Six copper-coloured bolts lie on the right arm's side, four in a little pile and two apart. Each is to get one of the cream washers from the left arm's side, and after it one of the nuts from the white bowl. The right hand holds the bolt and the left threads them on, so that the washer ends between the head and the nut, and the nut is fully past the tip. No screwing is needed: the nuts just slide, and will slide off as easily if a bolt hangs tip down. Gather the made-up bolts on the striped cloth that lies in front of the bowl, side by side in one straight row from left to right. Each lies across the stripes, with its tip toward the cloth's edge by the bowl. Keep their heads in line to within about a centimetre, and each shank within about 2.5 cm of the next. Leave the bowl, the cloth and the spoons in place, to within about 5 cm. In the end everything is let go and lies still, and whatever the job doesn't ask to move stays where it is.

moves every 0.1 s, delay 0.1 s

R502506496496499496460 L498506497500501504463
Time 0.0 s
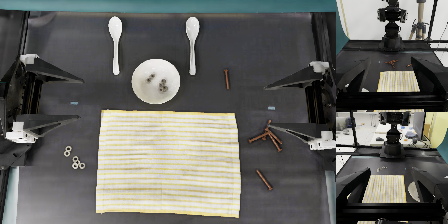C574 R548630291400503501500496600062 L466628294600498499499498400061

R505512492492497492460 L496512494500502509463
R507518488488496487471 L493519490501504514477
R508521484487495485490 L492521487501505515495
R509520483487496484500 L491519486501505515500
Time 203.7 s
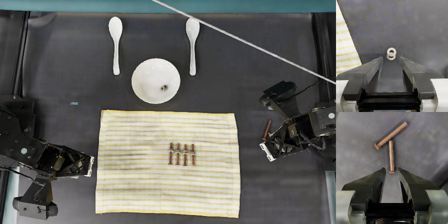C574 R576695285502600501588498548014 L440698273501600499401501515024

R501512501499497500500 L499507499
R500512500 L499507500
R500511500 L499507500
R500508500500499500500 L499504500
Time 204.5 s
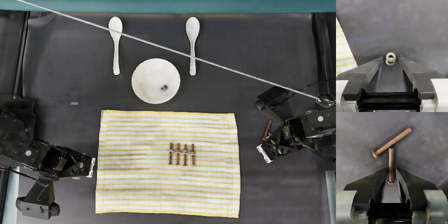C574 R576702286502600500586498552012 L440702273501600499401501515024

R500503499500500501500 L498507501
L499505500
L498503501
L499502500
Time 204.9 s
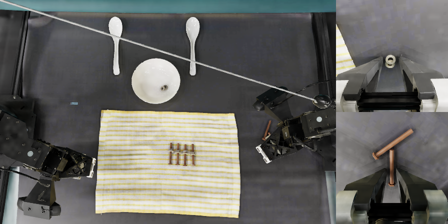C574 R576703286501600500586499552012 L440703273501600499401501515024

L499502500
L499502500
L499502500
L499502500
hold
L499502500
L499502500
L499502500
L499502500
L498502500
R501501500500500500488 L499502500500500500475
R501500500500500500488 L498502500500500501475
L499502501500500500486
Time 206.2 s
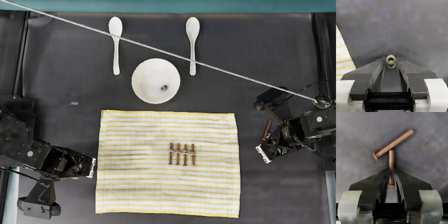C574 R575703286501600500586499552004 L440703273501600499401501515014

L499502501500500500486
L500501500500500500486
R496493499500500501497 L504494498500500499490
R491487499499500503497 L508486497499500497490
R491478499499501503497 L510478499499499497490
R489471499499501503497 L512472500499497497490
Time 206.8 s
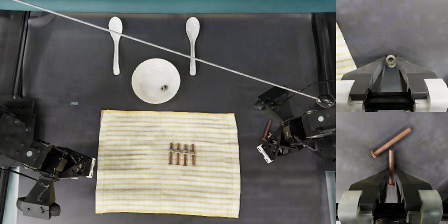C574 R576701286501600500586499552004 L440701273502600499401502515014

R485465500499498508497 L512470504499492498490
R481461500499495512497 L514469505499487498490
R474462502500492517497 L516471506499483497490
R470465503500491519497 L517472506499481497490
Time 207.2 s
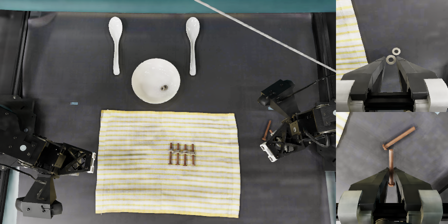C574 R572690286491600499582508557004 L443692274502600499400502503014

R466470504501490520497 L518474506499480498490
R462472504501491521497 L520475507498479498490
R458475504502491521497 L522475508498478497490
R456477504503491522497 L523476508498478496490
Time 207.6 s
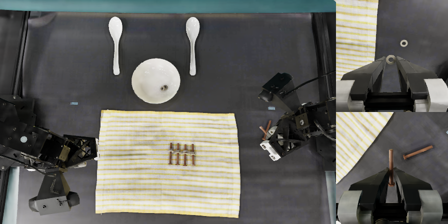C574 R564684287473596498572521566004 L447686276502600499402502481014

R454480504504491522497 L524477508499479497490
R453481505504491522497 L526477508498479496490
R453484505505491522497 L527478509498479497490
R452485505506492522497 L528479510498479497490
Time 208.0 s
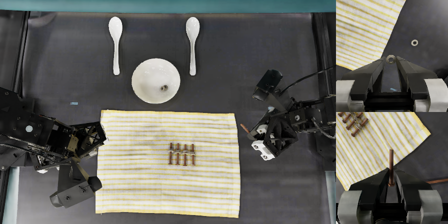C574 R551680288452588498557533575004 L454680278505600498410504456014

R452486505507492522497 L528480510498479497490
R452487506508492522497 L527480510499479497490
R452488507509493523497 L528481510498479496490
R452489507509494523497 L529481511498479496490
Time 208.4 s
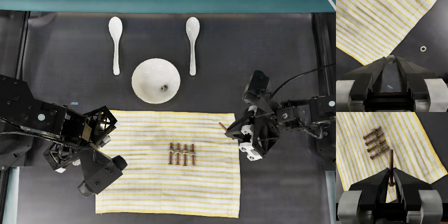C574 R537678289433575499539536585004 L462674281507600498425504434014

R453490506509494522497 L530482512498479496490
R452489506510493523497 L530482512498480496490
R452490506511494523497 L530482512498480496490
R452490506512495523497 L531482512498480496490
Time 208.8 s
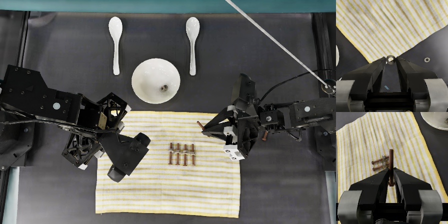C574 R522679290418557500523533592004 L470670284509600498443504418014

R453491506512496523497 L530484513498480496490
R454492507511497523497 L530485513498480496490
R458491507512497523497 L531486513498480496490
R464492507512498523497 L531487513498481496490
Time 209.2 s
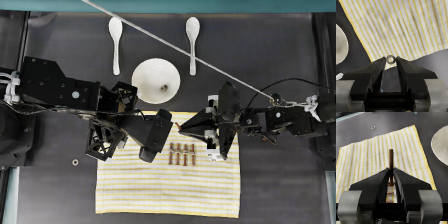C574 R508680291407537500509523597004 L480668287511599499465503406014

R476489506508499517497 L522489509499488496490
R482488504507500515497 L520490508499489496490
R485488505508500515497 L520491509499489496490
R486489504508500515497 L520492509499489496490
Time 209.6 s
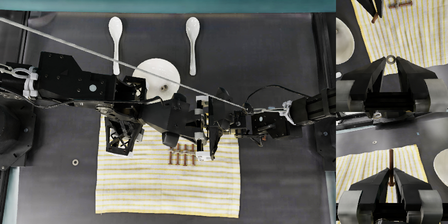C574 R501681292402521501503513599004 L486667289513599499481501402014

R488487504505500512497 L516491509499492496490
R490488504504501510497 L514492507499493496490
R491488504504501509497 L513492506499494496490
R491488504504501509497 L513493507500494496490
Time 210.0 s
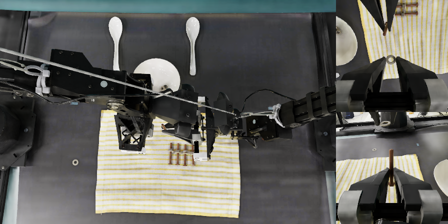C574 R499681292401510501501506600004 L491668291514599499491500400014

R492488504503501509497 L513493506500495496490
R492487504503501509497 L513493506500495496490
R492487504503501508497 L512492507500495496490
R493488504502501506497 L510491506500496496490
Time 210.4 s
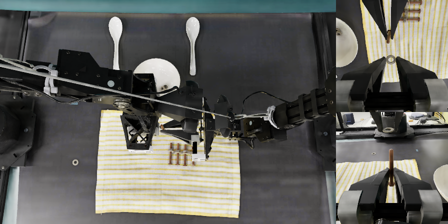C574 R498681292400505501501503600004 L493669292514599499496500400014

R494488504501501505497 L508490505500498496490
R495489504501501504497 L506490505500499497490
R495487505501501505497 L506489504500499497490
R495488504500501504497 L506489504500499497490
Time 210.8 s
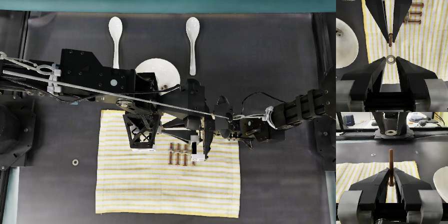C574 R498681292400503501501502600004 L494669292514599499498499400014

R496490504500501503497 L505490503500499497490
R497493501 L504492503
R498494501 L502493501
R499496500 L501495501
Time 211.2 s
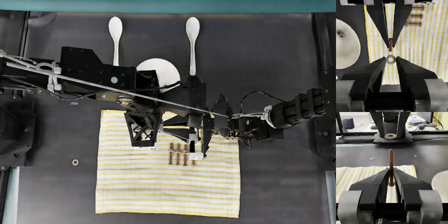C574 R497679293400501501501502600004 L495668293515599499498499400014

R500495500 L501495501
R500497501 L500496501
R500496500 L500497500
R500498500
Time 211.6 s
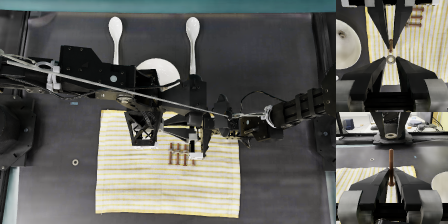C574 R496679293400501501501502600004 L495667293516599499499499400014

hold
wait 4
L501503500
L504505500
L505507500500500499490
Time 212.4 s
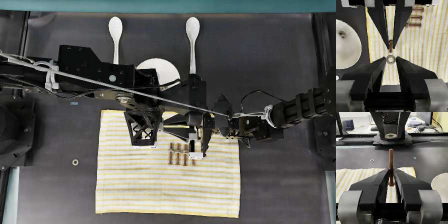C574 R496678293400500501501501600004 L495667293517599499499500400014

L506509501
L504511500
L502514500
L500513500
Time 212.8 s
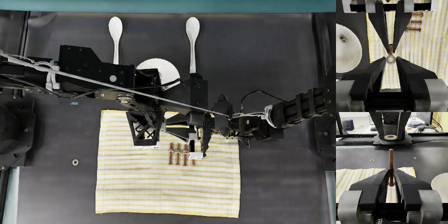C574 R496678293400500501502501600004 L497667293520598499499500400014

L498512500500500503490
L498511501500500503490
L497511500500500504490
L498511500500500503490
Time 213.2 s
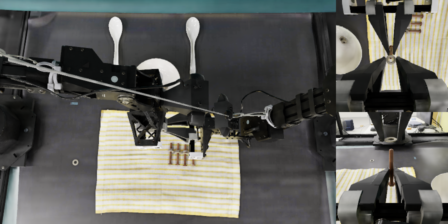C574 R496678293400500502502501600004 L498667293520598499499500400014

L498510500
L498508500
L499505500
L499504500
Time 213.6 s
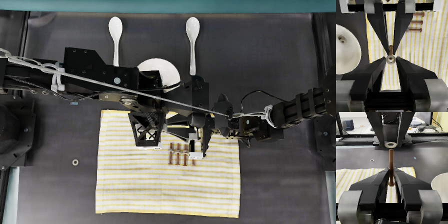C574 R496678293400500502502501600004 L497669293518598499499500400014

hold
hold
hold
hold
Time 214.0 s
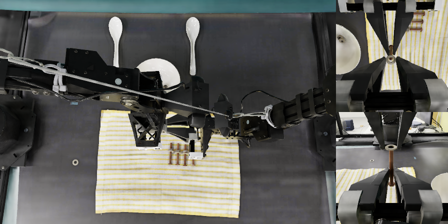C574 R496678293400500502502501600004 L497670293518598499499500400014

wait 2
L500502500
L500504500500500501490
L501506500
L501507500500500502490
L501507500
L501507500500500502490
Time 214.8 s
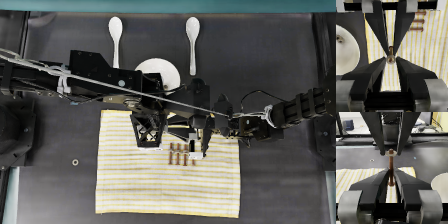C574 R496678293400500502502501600004 L497672293516599499499500400014

L501503500
hold
L501498500
L501498500
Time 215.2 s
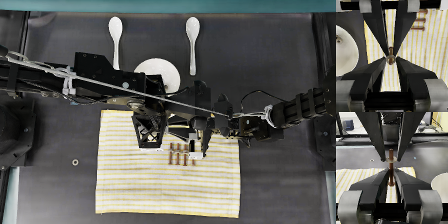C574 R496678293400500502502501600004 L497674293514599499499500400014

hold
L501498500
L501498500
L502498500
L502498500
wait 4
L500500499500500500514
L500500500500500500508
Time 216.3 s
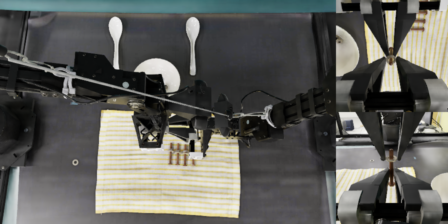C574 R496678293400500502502501600004 L497674293515599499499500400015

L499501500500500500505
hold
hold
hold
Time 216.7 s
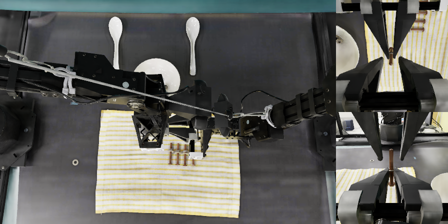C574 R496678293400500502502501600004 L498674293515599499499500400022

hold
L498486500
L496472499500500499500
L499471510500499500500
L502476521501498501500
L504486534501497502500
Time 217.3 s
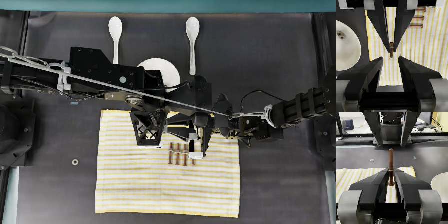C574 R496678293400500502502501600004 L497668295513599500499500400022

L504496540501496502500
L503502535500497503500
L504508534500497503500
L505514533500497503500
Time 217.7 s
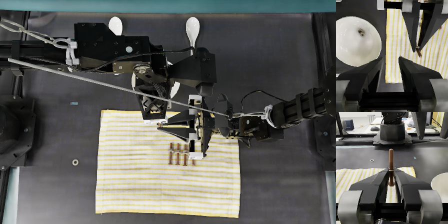C574 R496678293400500502502501600004 L498667308509600501504500400022

L505518536500497503500
L503511526
L503517521500499501500
L504523519500500501500
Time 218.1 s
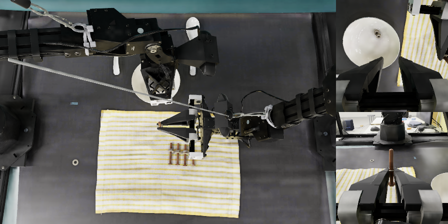C574 R496678293400500502502501600004 L499673319506600501508501400022

L504530522
L502521517500499501500
L500522512500501502500
L499523506499502503500
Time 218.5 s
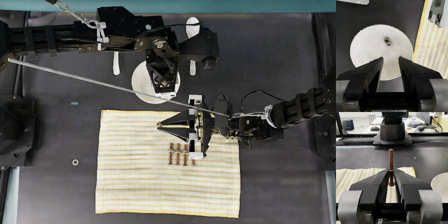C574 R496678293400500502502501600004 L500682325505600501509501400022

L500523504499503503500
L498520503499503502500
L498516504
L498514502499502502500
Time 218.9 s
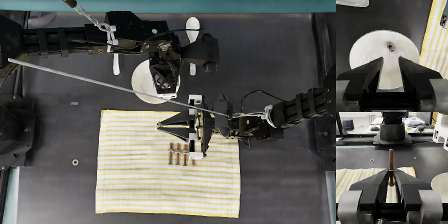C574 R496678293400500502502501600004 L500688326503600501505501400022

L498512501
L498510500500502502500
L500508499
L500508499499503501500
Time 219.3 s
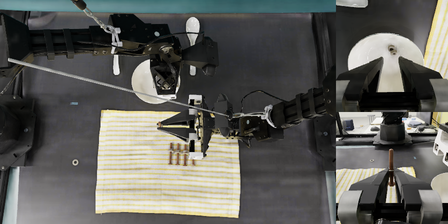C574 R496678293400500502502501600004 L500692327502600500504500400022

L498509499499503502500
L498506500
L499503500
hold
